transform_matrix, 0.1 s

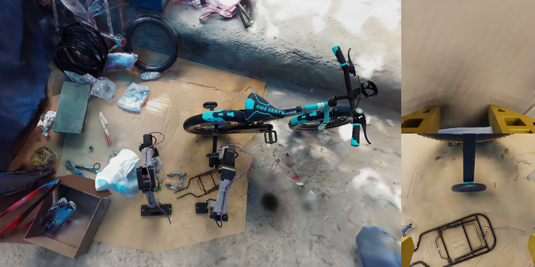R 268 -223 305, 46 2 -89, 1 -100 -1, 93. L 372 218 13, 4 1 -100, 24 -97 0, 37. Camera -23 4 1699, 31 -8 -95, -4 -100 7
right matrix: 0.890 0.012 0.456 0.268 0.004 -1.000 0.018 -0.223 0.456 -0.014 -0.890 0.305; gripper: 0.093
left matrix: 0.971 0.236 0.039 0.372 0.236 -0.972 0.014 0.218 0.041 -0.004 -0.999 0.013; gripper: 0.037

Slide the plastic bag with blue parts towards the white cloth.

right matrix: 0.890 0.012 0.456 0.268 0.004 -1.000 0.019 -0.223 0.456 -0.015 -0.890 0.305
left matrix: 0.971 0.236 0.038 0.355 0.236 -0.972 0.017 0.213 0.041 -0.008 -0.999 0.016; gripper: 0.036
